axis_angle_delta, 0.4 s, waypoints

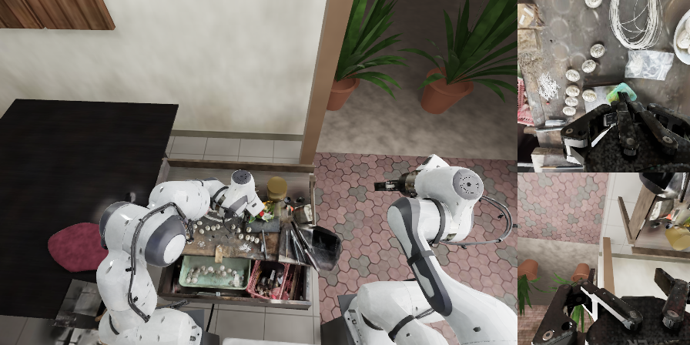R 349 -429 406, 49 1 -87, 0 100 1, 88. L 441 66 52, 0 -1 -100, 99 -15 1, 4. Camera -85 38 1240, 54 -3 -84, -9 -100 -2

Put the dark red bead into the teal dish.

left position: 0.6 -0.3 -0.7; rotation: 0.33 0.07 -0.94 1.3; gripper: 1.7
